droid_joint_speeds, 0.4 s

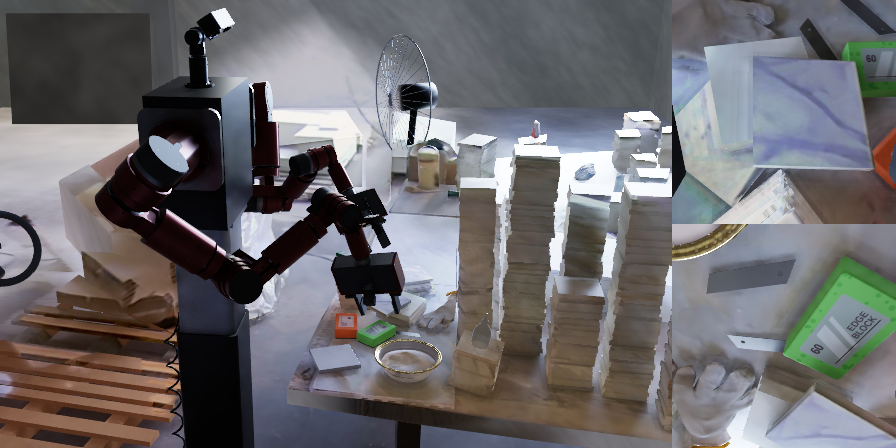R joints 135 -109 63 73 12 -98 -42, 456 -169 126, 25 29 -92, -96 20 -20, 74. L joints -96 -115 149 -105 20 91 -13, 431 60 188, 50 -40 -77, -63 -78 0, 62. Camera 535 -1769 916, -11 93 -34, 99 11 0

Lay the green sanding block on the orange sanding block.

[-0.33, -0.23, 0.25, 0.27, -0.27, -0.01, 0.60, 0.05, 0.00, 0.00, 0.00, 0.00, 0.00, 0.00, 0.00, 0.21]
